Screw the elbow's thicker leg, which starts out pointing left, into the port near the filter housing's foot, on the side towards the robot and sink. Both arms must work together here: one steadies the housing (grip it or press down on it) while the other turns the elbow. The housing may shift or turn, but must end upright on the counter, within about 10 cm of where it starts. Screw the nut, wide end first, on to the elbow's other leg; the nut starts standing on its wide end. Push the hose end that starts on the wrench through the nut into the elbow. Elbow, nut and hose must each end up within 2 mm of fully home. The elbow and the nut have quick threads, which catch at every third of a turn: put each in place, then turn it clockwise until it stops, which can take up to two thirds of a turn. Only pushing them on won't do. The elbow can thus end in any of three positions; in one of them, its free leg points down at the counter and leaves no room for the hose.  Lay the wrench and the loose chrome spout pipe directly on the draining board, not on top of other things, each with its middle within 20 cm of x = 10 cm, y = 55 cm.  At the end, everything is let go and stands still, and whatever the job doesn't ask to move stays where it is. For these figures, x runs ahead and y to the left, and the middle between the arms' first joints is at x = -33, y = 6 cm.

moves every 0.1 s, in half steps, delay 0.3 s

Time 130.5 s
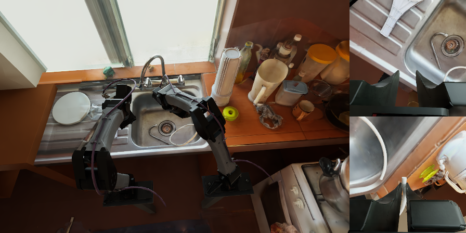C559 R520708378554578531543442569007 L434695356471589536578501562030

R577442534493458460494
R586440539492458458494
R588440541491458455494
R588442539487458452494
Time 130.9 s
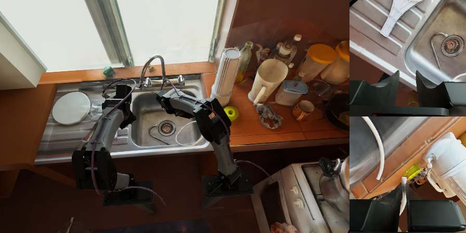C559 R528706380558571539520441578007 L434695356471589536578501562030

R585444536487460452494
R563448525487468459494
R554450521487470460494
R547456523490472464494
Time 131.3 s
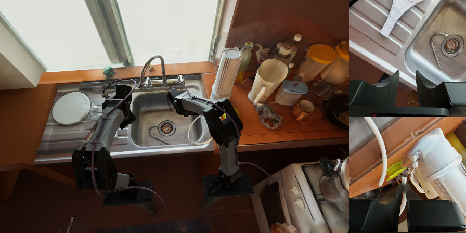C559 R541703385560564547497442582007 L434695356471589536578501562030

R549458519490474465494
R538460512492482470494
R524472511495488475494
R512480514499492483494
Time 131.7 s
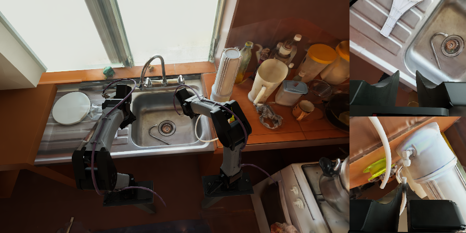C559 R549701389561559553478448582007 L434695356471589536578501562030

R513486512500496485494
R514492510500498487494
R510498509500500487494
R506504508499500489494
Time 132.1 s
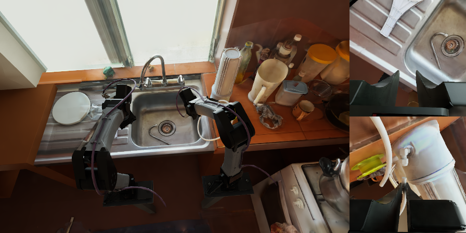C559 R551700391561556556469452582007 L434695356471589536578501562030

R502508507501500490494
R503502505501500490494
R505498504501500490494
R506496502499500489494
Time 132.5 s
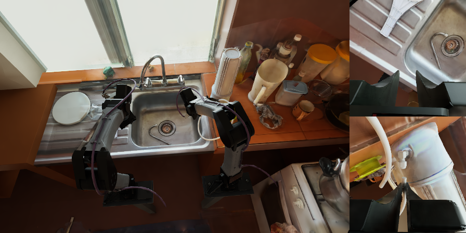C559 R551701392561556556468453582007 L434695356471589536578501562030

R506496500499500489494
R506496500499502489494
R506496500499502489494
R506496500500502492494
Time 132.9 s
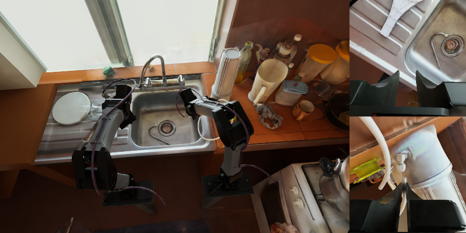C559 R551702393561555557467452581007 L434695356471589536578501562030

R504492501
R502494501
R499496502
hold
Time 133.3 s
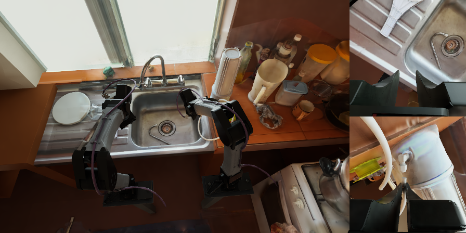C559 R552702393563554556466454582007 L434695356471589536578501562030

hold
hold
R498502501497502503494 L515514507500494500500
R495504503493506504494 L529528513500488500500
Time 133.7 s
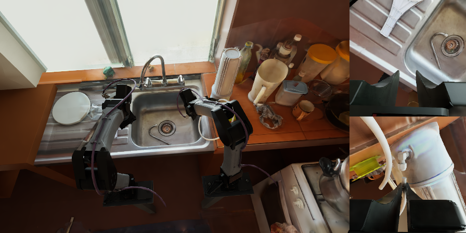C559 R552702393564553556466454582007 L434695356471589536578501562030

R490502505494508506494 L544548520500478500500
R486498510501510511494 L552566522498470499500
R487498509503508511494 L541560517498470501500
R489502509500510513494 L539564516499466502500
R488504507498510512494 L542564519501464502500
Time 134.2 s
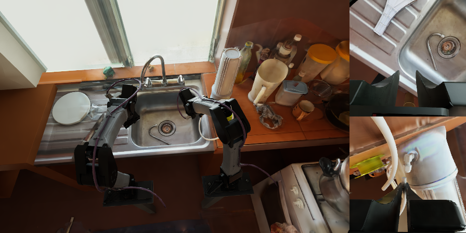C559 R552703392567555551467461586007 L439698359470589535575500566030

R488506507500508513494 L538558518499468502500
R488506507500508513494 L538560520501466502500
R488506505498510514494 L539560529505464504500
R488506507498508512494 L537548530508470502500
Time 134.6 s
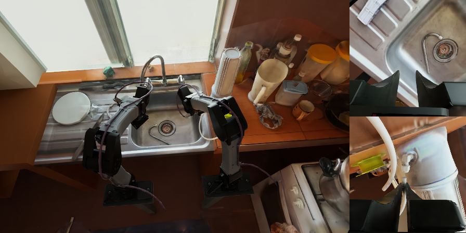C559 R552703392568557546471463588007 L447708361465590528565501576030

R488504507503506511494 L534552531508476502500
R488504505503504511494 L534556533510482501500
R491502503503504509494 L529552528508488502500
R493502504503502509494 L525560520503494503500
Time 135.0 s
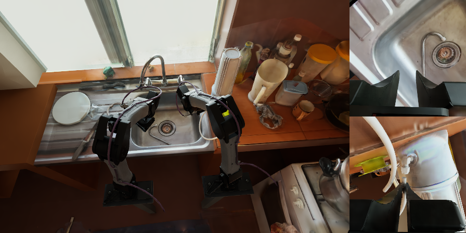C559 R551703392569559542475465590007 L453719362461590521553504585030

R493502504502502509494 L521570519
R493502502500500506494 L517566512
R495500503 L515574500496498505500
L515582500
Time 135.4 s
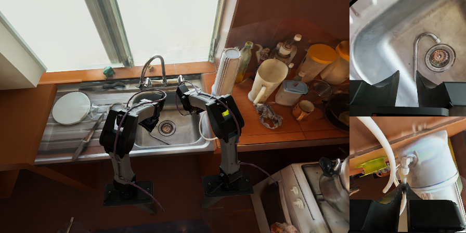C559 R551704393568560542477464590007 L457728367460589522548499588030

L512578495494500505500
R500500500 L507576490492500506500
R498500501 L507568492494500505500
L509564492496500505500
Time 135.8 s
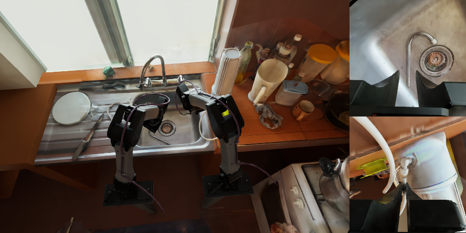C559 R550704393567561542478463590007 L461738370461589523547498588030

L509556492496502505500
L507542492
R499502502 L504536493
L504534495
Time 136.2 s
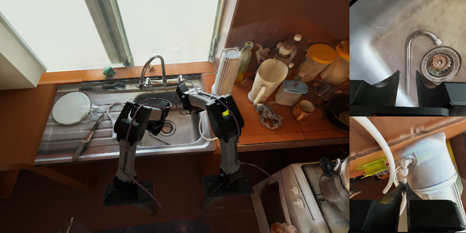C559 R550704393567562542478463590007 L462748371460589522547499588030

L504534495
L504532495
R500502500 L505528497
R499504502 L505522497
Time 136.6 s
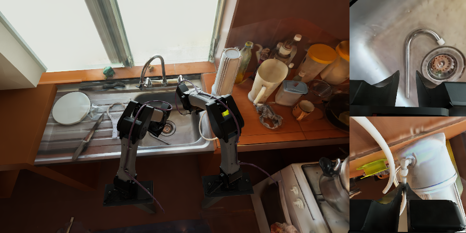C559 R550704393567562542478463590007 L463752371460589522547500588030

R499504502 L504516499
R499506502 L504512501
R498506501 L504510501
R497506503 L504510501
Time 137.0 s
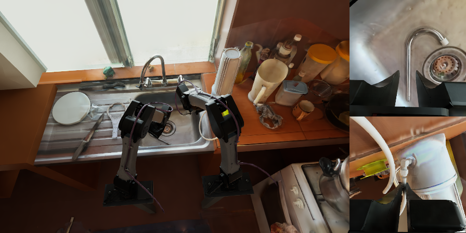C559 R550704393567561541477464590007 L463755370460589521547501588030

R497508503 L504512501
R497506503 L503508503
R497506503 L501504504
R496506501 L501500504
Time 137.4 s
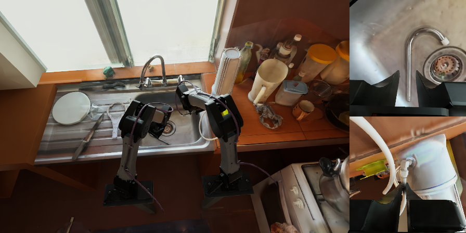C559 R550705393568561541477464590007 L463755370459589521547501588030

R496504501
R496504501
R498504501
R498504501
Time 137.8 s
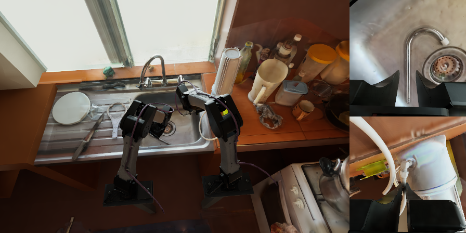C559 R550705393568561541477464591007 L463756370458588521548501588030

R498502499
R498500499
hold
hold
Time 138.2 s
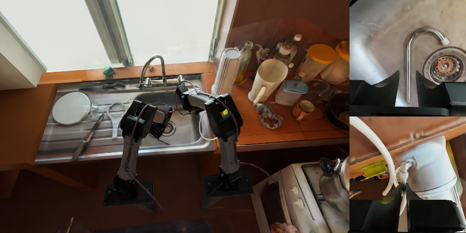C559 R550705393568561541478464590007 L463756370458588521548501588030

R498502499 L496508501
R498504501 L493516504
R498504501 L487528502
R498506501 L480532502
R498506501 L481524501
R498506501 L481520501
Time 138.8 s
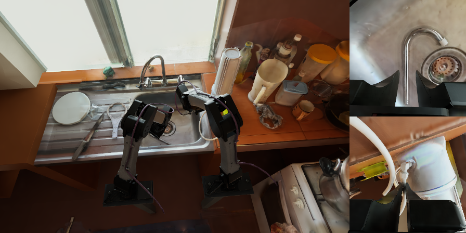C559 R550705393567561541478464590007 L464758371459588523548500588030

R498506501 L483518501
R496506501 L485516500
R496506501 L486516498
R496508501 L485516500
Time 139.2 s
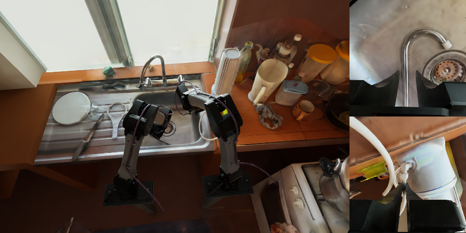C559 R550706394567561541478463590007 L463762371459588523548500588030

R498508501 L485512500
R495508503 L486510498
R495510503 L487508500
R495510503 L487506500
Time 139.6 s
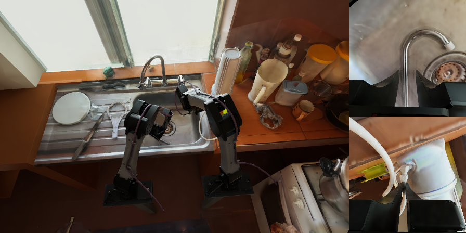C559 R550706394567561541478463590007 L463765371459588523548500588030

R498510501 L487504500
R498510501 L487502500
R498508501 L487500500
R498508499 L487502500
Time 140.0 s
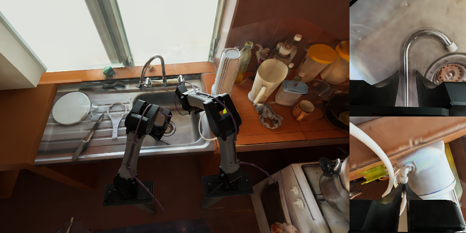C559 R549707394567561541478463590007 L463766371459588522548500588030

R498508499 L487502500
R498508501 L490500499
R498508499 L494500498
R498508499
R498508499
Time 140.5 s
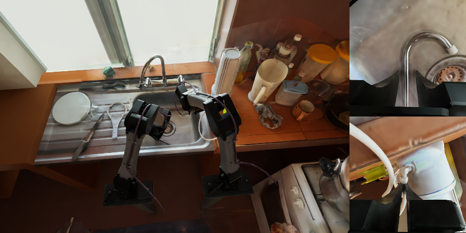C559 R549707394568561541478463590007 L461766372458588522548501588030

R498508499
R498508499 L501500498498498499469
R500508500 L501500498498498499469
R500506500 L500500500501498498487
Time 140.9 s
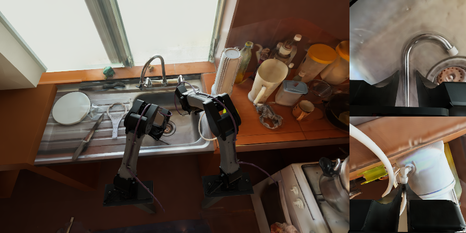C559 R549707394568560542478463590007 L461766372458588522548501588030

R500506500 L502500501501498498492
R501506498 L501502496498498499492
R501506498 L501502496498500499492
R501506498
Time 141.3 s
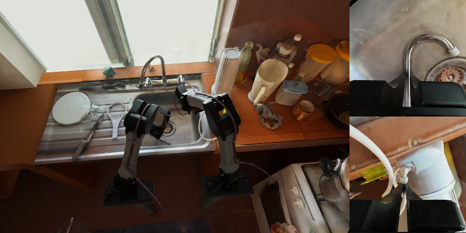C559 R549707395568560542477463590007 L461766372458588522548501588008

R501506498
R500502500499500502522 L502484499
R500498500500500500522 L502468501
R500498500500500500516 L504438501
R504486499 L507410504505504497492
R506478500504502495500 L512408516511504497492
R504474499504502493500 L510400516512508495492
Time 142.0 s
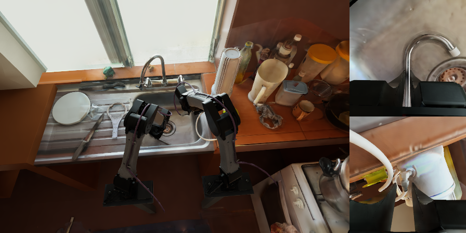C559 R548709395566562541478463590027 L460766370458589519547504588008

R501472498504500493500 L503402497507510498492
R494472498506502494500 L503396490504514499492
R498472499506502494500 L504418495506512500492
R494470498508502494500 L504418495507514498492
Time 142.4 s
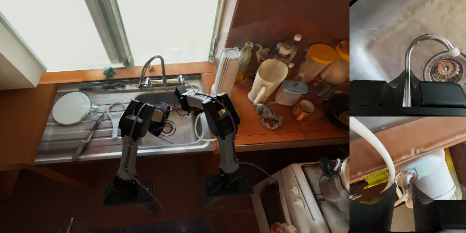C559 R548710394566563541478464591028 L461754371459589520548503588008

R491470495508504494500 L500414485504514501492
R486468492508504494500 L499400483504516501492
R490470497509504497500 L502416494507512498492
R487470494510504495500 L497416495507514498492
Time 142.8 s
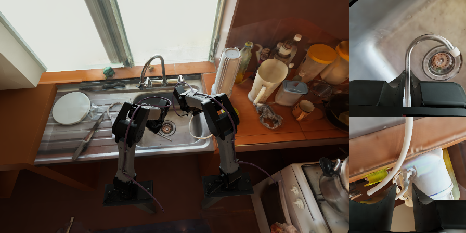C559 R546709394566563540477466591028 L460743370460589521551503586008

R480466490510504495500 L490414491504514499492
R474466490510504495500 L490406493507516498492
R468456488511504497500 L469410499509524497492
R468450488511504497500 L448420499509534497492
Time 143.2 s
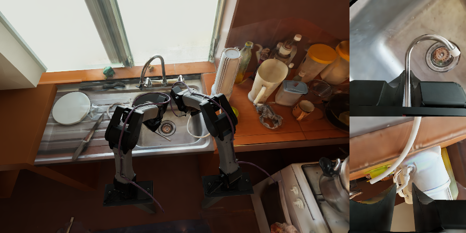C559 R543707392566564540477466591028 L459732367460589522555504583008

R475454492513504498500 L447444488504532501492
R484448497513504498500 L439466481501538502492
R493440496511504497500 L433482480499542502492
R497434497511504497500 L423484477497542503492
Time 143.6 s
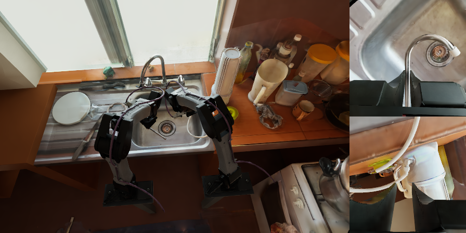C559 R536703389566563540476467591028 L454720367464589528563500578008

R494426498511504497500 L423480479497546503492
R496418499513502500500 L427480480499548502492
R496420501515502500500 L429482480499548502492
R500428500513502500500 L431484481499550502492
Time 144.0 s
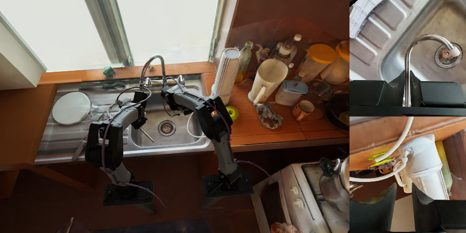C559 R534697388567563539477468592028 L441718365469589533573500568008

R500432500513502500500 L430484483502552501492
R502438501513502500500 L434484482502550501492
R504450499513502500500 L436484485504552501492
R506460500513502500500 L436484489504552501492
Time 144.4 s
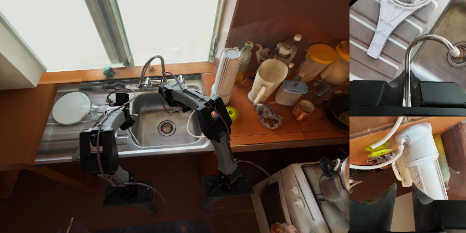C559 R532690388568563539477468592028 L427716364475589537584500555008

R507466498511502499500 L438482490506552502492
R507466498511500499500 L436482497506550500492
R507466498511500499500 L432482504508548500492
R507466498511500499500 L425482513508546500492
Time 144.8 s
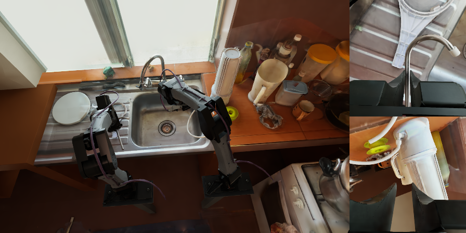C559 R532687388567563539478467592028 L413716360482590539592501539008

R509466498511500499500 L424486515508546500492
R506470500509500498500 L424488517508544502492
R506478500507500498500 L424488517510542503492
R504490501 L449486518510534503492
